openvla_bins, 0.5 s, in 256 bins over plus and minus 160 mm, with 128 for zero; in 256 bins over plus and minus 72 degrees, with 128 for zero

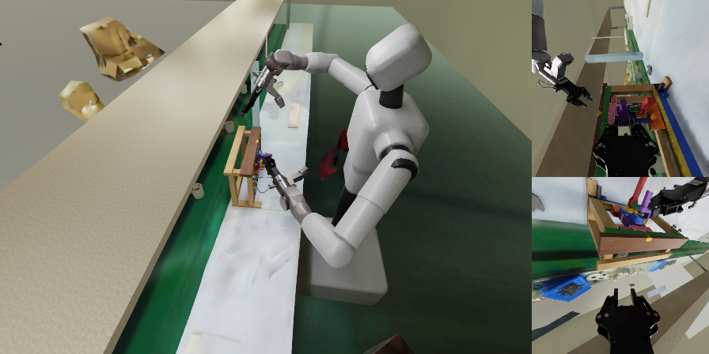R -107 -291 1110, -57 79 21, 19 38 -91, 29. L -1 -83 1133, -40 -67 63, -3 70 72, 24. Camera 906, 0 -70 -71

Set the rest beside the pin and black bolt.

128 128 128 128 128 128 108 124 127 127 127 129 128 0
